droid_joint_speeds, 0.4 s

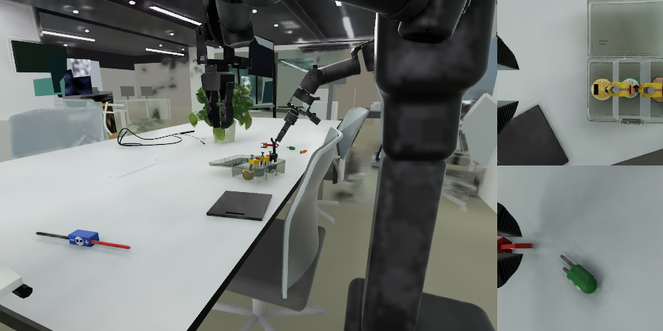R joints -66 -80 79 -92 91 -42 6, 477 -474 46, 49 7 -87, -15 99 0, 17. L joints -107 38 -104 -105 17 44 -77, 474 130 193, -2 -3 -100, -94 34 1, 32. Camera 89 833 297, 38 -89 -28, -92 -39 -1

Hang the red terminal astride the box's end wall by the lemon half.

[0.00, 0.00, 0.00, 0.00, 0.00, 0.00, 0.00, 0.82, 0.00, 0.00, 0.00, 0.00, 0.00, 0.00, 0.00, 0.66]
